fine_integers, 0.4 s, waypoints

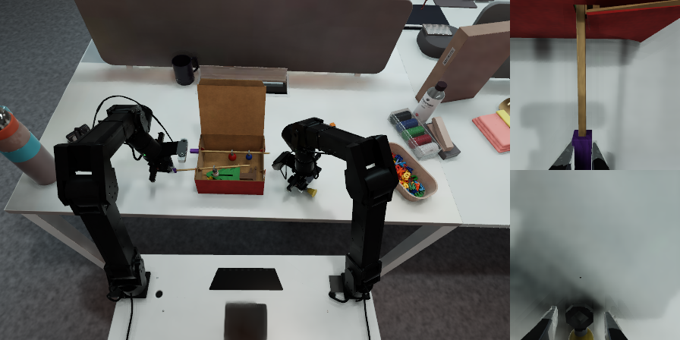R 309 -184 14, -11 -13 -99, 77 -64 0, 32. L 334 243 65, 1 -35 -94, -100 0 -1, 11. Camera -182 -1 871, 54 -2 -84, 0 -100 3
30867,-18368,1437,27736,12904,-2357,3210,33441,24252,6492,20226,-20322,3759,1089

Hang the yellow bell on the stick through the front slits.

30784,-18407,1317,27715,12942,-2383,1844,33427,24257,6497,20227,-20320,3759,0
